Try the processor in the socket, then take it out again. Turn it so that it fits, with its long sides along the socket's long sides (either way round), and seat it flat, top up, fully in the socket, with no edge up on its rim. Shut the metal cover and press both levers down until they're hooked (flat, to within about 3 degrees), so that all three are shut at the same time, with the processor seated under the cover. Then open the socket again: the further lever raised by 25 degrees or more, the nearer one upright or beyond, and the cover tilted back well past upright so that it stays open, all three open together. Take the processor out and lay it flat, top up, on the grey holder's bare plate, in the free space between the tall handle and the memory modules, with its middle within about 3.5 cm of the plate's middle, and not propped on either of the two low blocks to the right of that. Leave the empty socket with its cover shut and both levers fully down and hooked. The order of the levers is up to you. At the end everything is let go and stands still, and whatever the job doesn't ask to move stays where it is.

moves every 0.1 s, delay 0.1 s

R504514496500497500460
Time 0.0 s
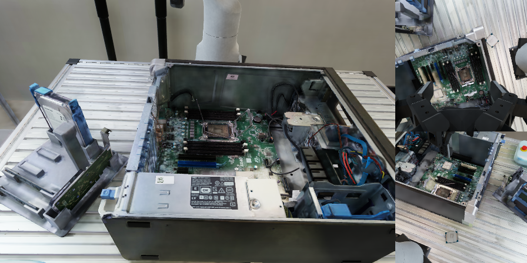C545 R499536366500600502530498595085e536456478

R508528493501495500460
R512541489501492500460
R515551488502491499460
R515555487502490499460
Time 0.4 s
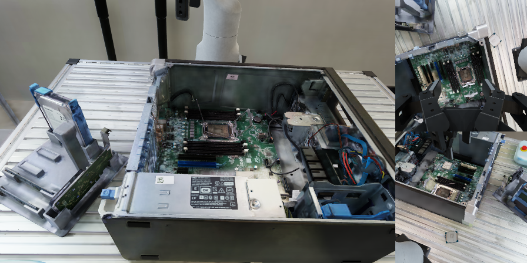C545 R501542365499600502527498596058e535455477

R515555486502490498460
R515554486502490498460
R516553486502490498465
R516552486502490498474
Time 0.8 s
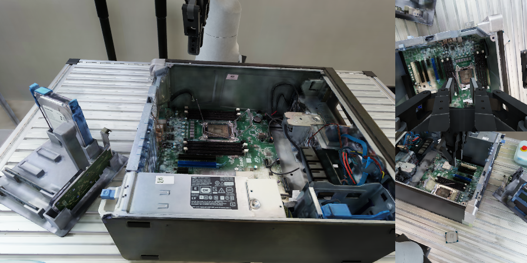C545 R504556361499600504518497598021e532451469

R517553485502490498483
R517553485502490498493
R517554486502490497500
R516554487503491497500
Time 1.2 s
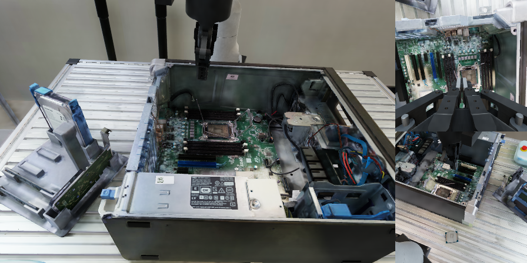C545 R508569358498600505509496599001e529448457

R515552488502492498500
R512540491502494498499
R510535493501495498499
R508530495501497498499
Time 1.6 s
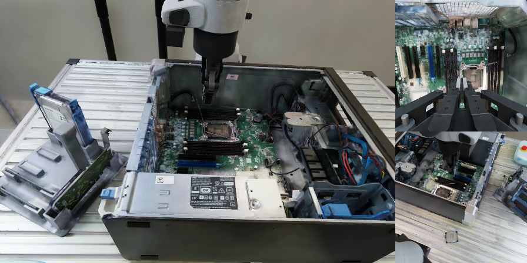C545 R512582355499600507503494600001e526447444

R506522495
R506521496
R507520496
R507520496
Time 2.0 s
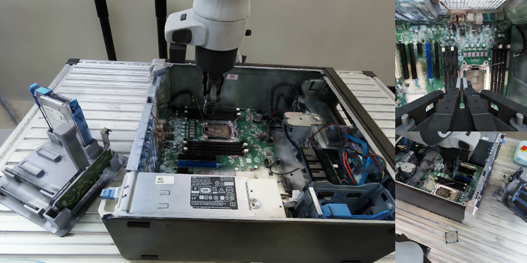C545 R513588355500600507501493600001e525447438

R506517497
R506516498
R505515498
R506515497
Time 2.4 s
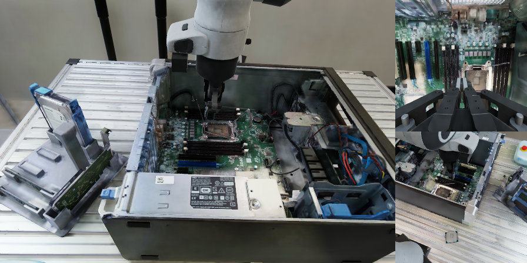C545 R514591354500600507500493600001e524448434

R506515498
R506516498
R505513498
R505510498
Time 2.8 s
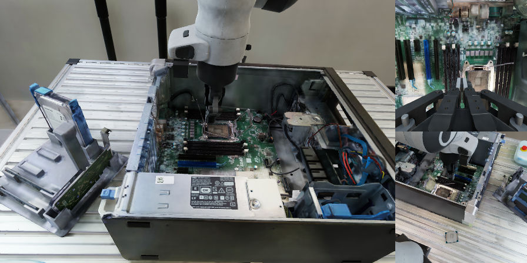C545 R514593354500600507500493600001e524448431

R504508498
R504506498
R504505498
R504505498
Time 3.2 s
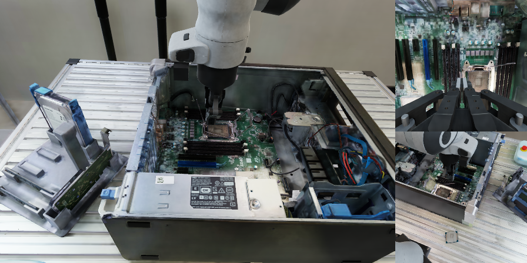C545 R515594354500600507500493600001e524448430

R503505498
R502504499
R502503499
hold
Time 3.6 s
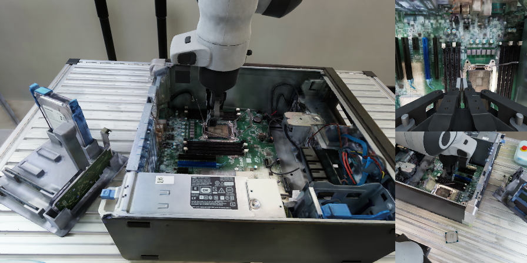C545 R515596354500600507500493600001e523449429

hold
hold
hold
hold
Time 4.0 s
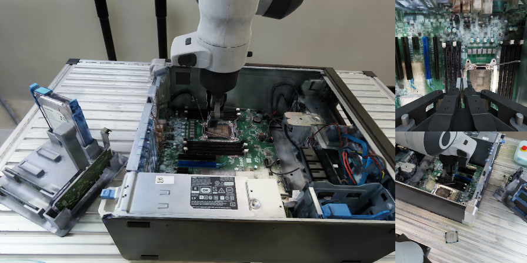C545 R516596353501600507500493600001e523449428

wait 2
R497505501
R494512500
R492517502
R490521503
R488522505
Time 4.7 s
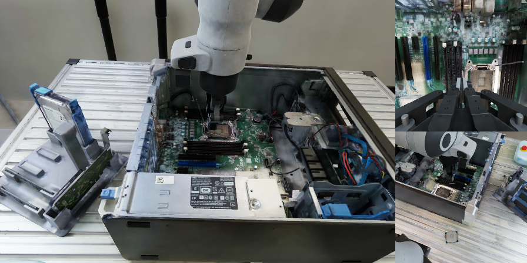C545 R516598353501600507500493600001e523449426

R488522505
R488520506
R488519506
R489516505
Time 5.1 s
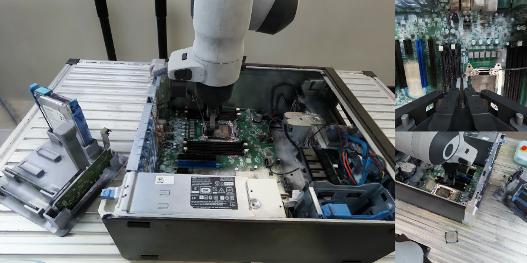C545 R514604354502600507502493600001e521451420

R490514505
R491511505
R492509504
R492508504
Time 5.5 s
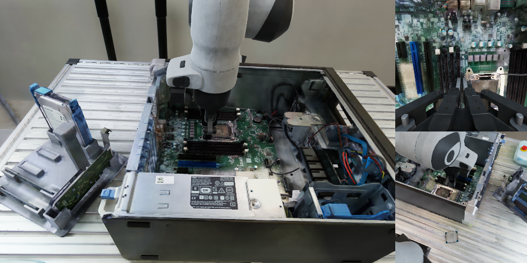C545 R514607355502600507502493600001e520452416

R492507503
R493506503
R493506503
R493506503
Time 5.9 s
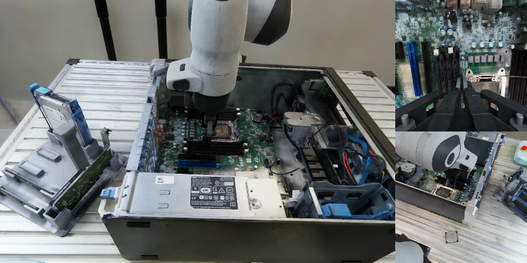C545 R514609355502600507502493600001e520453415

R493506503
R493506503
R494506503
R494505502
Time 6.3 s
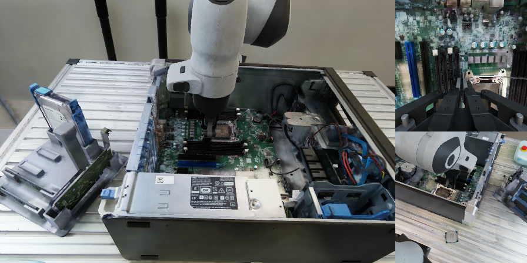C545 R514610355502600507501493600001e520453414

R494505502
R494505502
R494505502
R494505502
R494505502
R494505502
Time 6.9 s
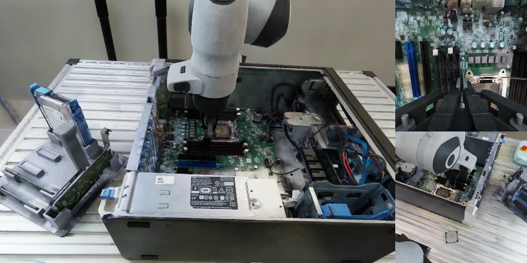C545 R514610355501600507501493600001e520453414

R494505502
R494505502
R494505502
R494505502
R494505502
R494505502
R493493502
R493481502
R495463506499500501540
R498445510498499501540
R503428517498499501540
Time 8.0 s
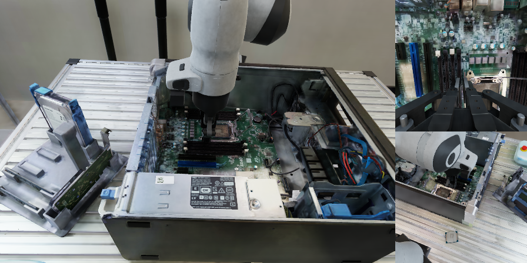C545 R513607354501600507501493600009e520452417

R509417524497499500540
R509434524497498500540
R512433527497498500534
R513432530497497500525
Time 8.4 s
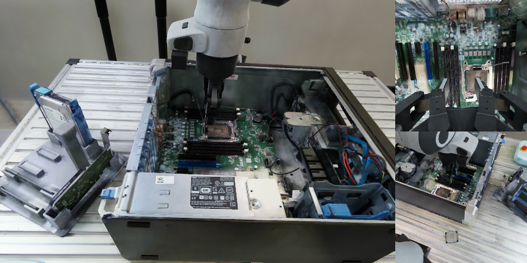C545 R514589355500600504503496600044e525448439

R515427532497497499517
R516420531496498499508
R513440527497498499500
R509462523497498499500
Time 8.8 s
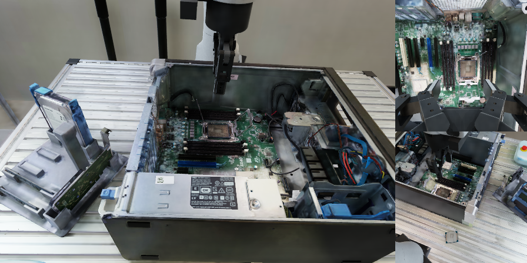C545 R517570360499600502502498600065e529449461

R506483518
R504497516
R504502514502498499500
R504501512502498499500
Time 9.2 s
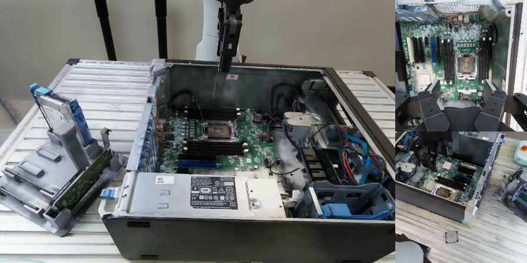C545 R518563362499600498502502600065e531453473

R503499509
R502497506
R501497503
R500498501
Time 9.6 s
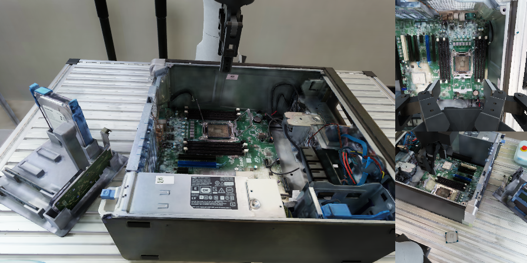C545 R519563365500600500501500600065e531453474

hold
hold
R500501498500501499500e500499497
R500501494498502497500e499498495
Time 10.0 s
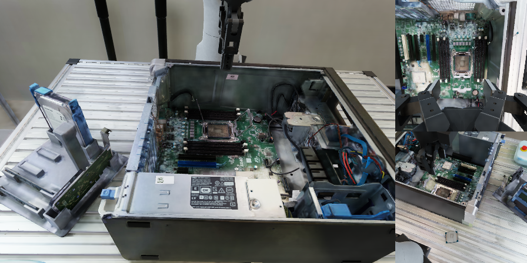C545 R519563365500600499500501600065e531454476

R498501487495504494500e499497493
R494501478491506490500e499496490
R486500469486509488500e498495487
R475500463482513487500e497493484
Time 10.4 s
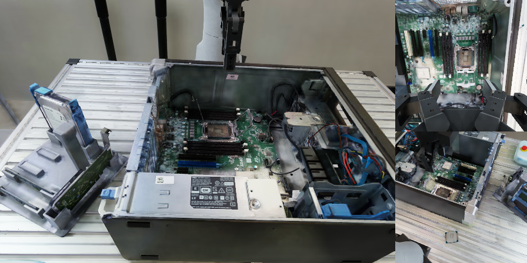C545 R521562362507600494504505600065e531454475

R463500460479517488500e496492481
R448500461477522489500e495492478
R431500466476526492500e494491477
R413501476477531496500e493491476
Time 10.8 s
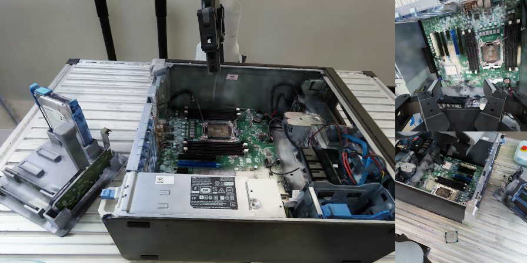C545 R512560352518594470523525594065e531453473

R397504491479535501500e492491475
R386508511483539505500e491492475
R379514534488542508500e490492476
R379520558494544511500e489493476
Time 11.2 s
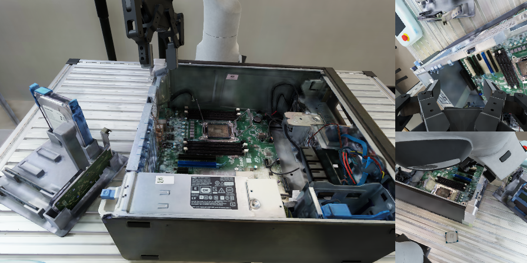C545 R484559349505583445553545572065e530451469

R386524580500545512500e488493477
R421520564504531509500e491495481
R432522576508531509500e491495481
R440522590511533509500e490495481
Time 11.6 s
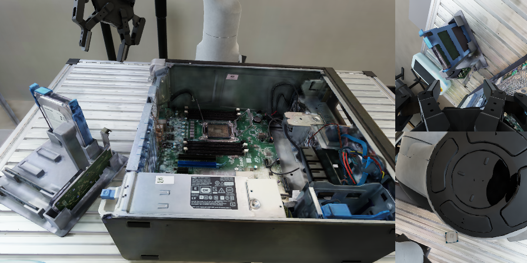C545 R455564368475580446573553544065e528450465

R445525611515537508500e489495481
R458527621519536506500e490495480
R473524619521534504500e490496480
R486519608521529502500e489496482
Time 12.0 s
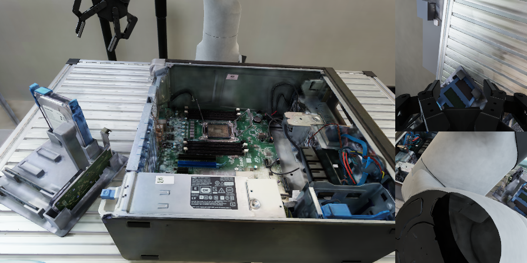C545 R441571398454583468581554522065e526449463

R496514591519525500500e489496483
R500510572516519499500e490497485
R500506551513513500500e491497486
R497503531509508500500e492498488
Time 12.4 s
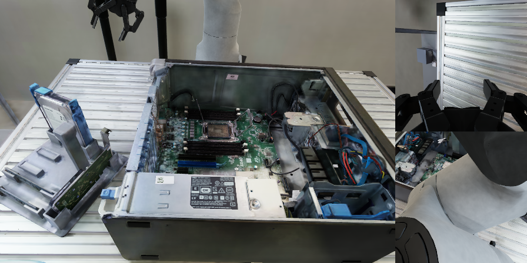C545 R441575423450586493585551510065e525449461

R496501519507505501500
R495500512505503501500
R495499510504502501500
R495499509504502501500
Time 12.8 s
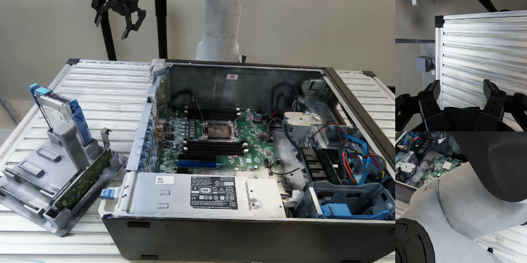C545 R441576428450586497586550509065e524449461

R495499509504502501500
R495500508503502500500
R496500505
R496500502
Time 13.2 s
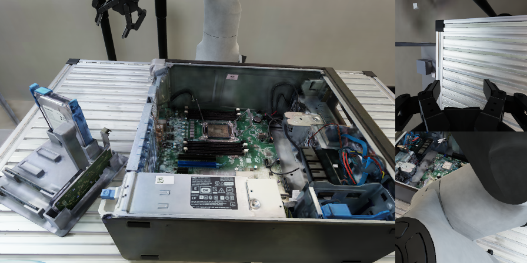C545 R441576430449586500586550509065e524449460

R496499500
R497499499
R499499499
hold
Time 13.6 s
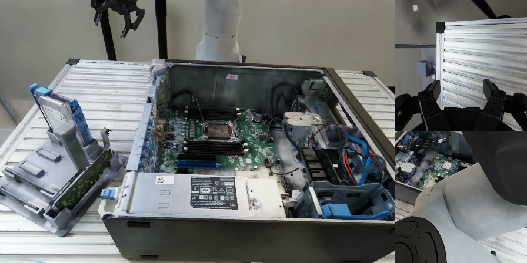C545 R440576430449586501586550509065e523448459

hold
R502500499e501500499
R504503497498503499500e501499494
R508506494497507498500e501498487
R512511489494512497500e500497477
